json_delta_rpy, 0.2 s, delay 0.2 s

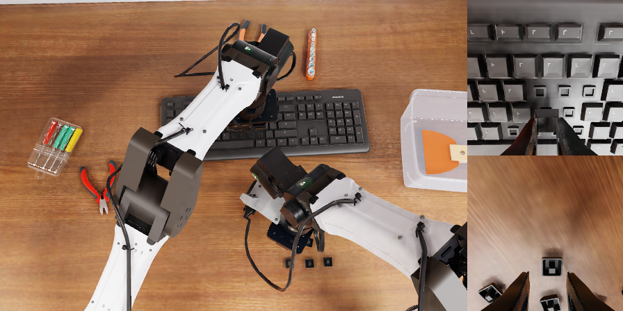R 211 -83 34, 2 2 -100, 85 -53 0, 27. L 427 -15 40, 7 -1 -100, 3 -100 1, 15. Camera 27 35 897, 36 -2 -93, -3 -100 1

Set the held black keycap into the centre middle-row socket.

{"right": {"grip": 0.28}, "left": {"position": {"x": -0.3, "y": 0.2, "z": 0.1}, "grip": 0.12}}
